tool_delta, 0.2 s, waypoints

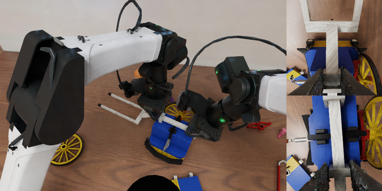R 151 448 310, -40 89 21, 47 0 88, 26. L 52 445 361, 9 100 -3, 47 -2 88, 20. Camera 567, 2 71 70, 100 -3 0

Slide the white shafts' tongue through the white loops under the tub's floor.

R498501500499500500495 L500499504501500500497
